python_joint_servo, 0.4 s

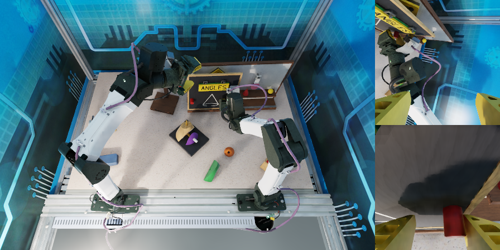R joints 17 101 50 20 16 7, 462 -205 113, 87 -1 -50, 0 -100 3, 45. L joints -35 97 116 -44 18 -82, 342 -25 427, 49 -76 -42, 22 -35 91, 64. Camera -158 -4 961, 50 0 -87, -1 -100 -1
right.servo_j([0.296, 1.763, 0.872, 0.357, 0.286, 0.128])
right.gripper.move(0.045)
left.servo_j([-0.607, 1.689, 2.016, -0.775, 0.310, -1.426])
left.gripper.move(0.064)

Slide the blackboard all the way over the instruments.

right.servo_j([0.276, 1.680, 0.806, 0.328, 0.246, 0.120])
right.gripper.move(0.047)
